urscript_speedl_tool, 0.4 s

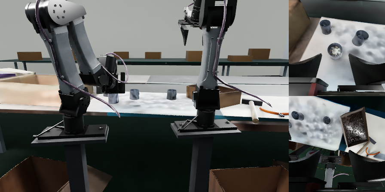R 233 -21 863, -6 88 47, 99 0 13, 87. L -162 214 860, -4 26 96, 100 1 4, 84. Camera 286, 0 27 96, 100 0 0

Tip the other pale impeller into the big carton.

speedl(in_tool([0.000, 0.000, 0.000, 0.00, 0.00, 0.00]), a=5) # right
rq_move(0) # right
speedl(in_tool([0.001, 0.000, 0.000, 0.01, -0.01, 0.00]), a=5) # left
rq_move(8) # left
